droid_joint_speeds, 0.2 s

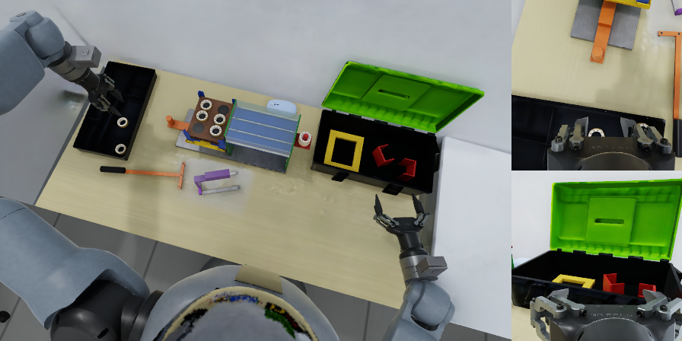R joints -93 76 59 117 18 -12 -35, 419 -331 117, 93 27 -26, 28 -96 0, 103. L joints 110 31 -46 -65 -44 -6 67, 471 538 141, 4 -17 -99, -98 -20 0, 47. Camera 124 8 948, 30 8 -95, 25 -97 0

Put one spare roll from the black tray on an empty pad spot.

[0.00, 0.00, 0.00, 0.00, 0.00, 0.00, 0.00, 0.00, 0.41, 0.00, -0.07, 0.34, -0.09, -0.25, -0.11, 0.54]
